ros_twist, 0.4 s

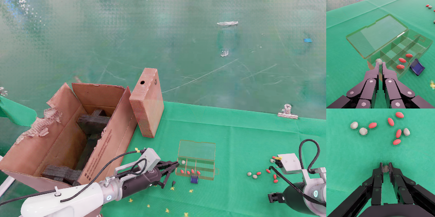R 493 -196 14, 30 8 -95, 25 -97 0, 12. L 532 140 40, 64 -57 -52, -67 -75 0, 4. Camera 227 28 725, 62 24 -75, 22 -97 -12

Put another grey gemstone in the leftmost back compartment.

right_twist: {linear: {x: 0.000, y: 0.008, z: 0.019}, angular: {x: 0.01, y: 0.00, z: 0.01}}
right_gripper: {position: 0.000}
left_twist: {linear: {x: 0.000, y: 0.000, z: 0.000}, angular: {x: 0.00, y: 0.00, z: 0.00}}
left_gripper: {position: 0.003}
